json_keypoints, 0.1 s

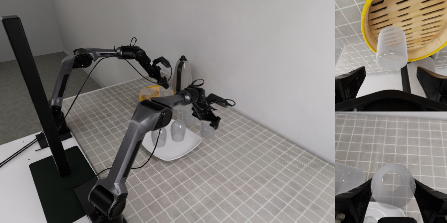R 561 -159 79, 51 4 -86, 7 -100 0, 80. L 543 187 157, 56 -12 -82, 21 98 0, 99. Camera -98 -715 684, 50 67 -54, 80 -60 1
{"right": {"points": [500.2, -163.8, 181.8, 557.5, -109.5, 78.6, 564.8, -209.0, 78.5]}, "left": {"points": [475.5, 200.8, 255.2, 555.2, 244.6, 157.0, 530.5, 128.7, 156.8]}}

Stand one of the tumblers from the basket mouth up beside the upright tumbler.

{"right": {"points": [500.3, -163.8, 181.7, 557.7, -111.1, 78.5, 564.8, -207.3, 78.4]}, "left": {"points": [476.1, 200.6, 255.0, 555.6, 244.6, 156.6, 531.7, 128.2, 157.0]}}
